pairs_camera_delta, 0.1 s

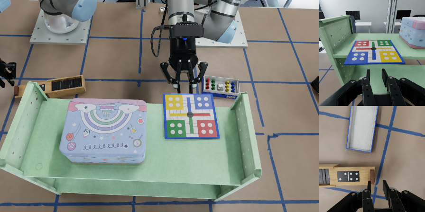R -546 -82 843, -4 49 87, -97 18 -14, 30. L 71 -34 655, 4 99 -12, -100 3 -6, 30. Camera 807, 5 -49 -87

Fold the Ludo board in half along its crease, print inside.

R: position x=+0 y=+0 z=+0 | L: position x=+3 y=+3 z=-21 rotation rx=+0.4 ry=-0.3 rz=+0.0 grip=-1
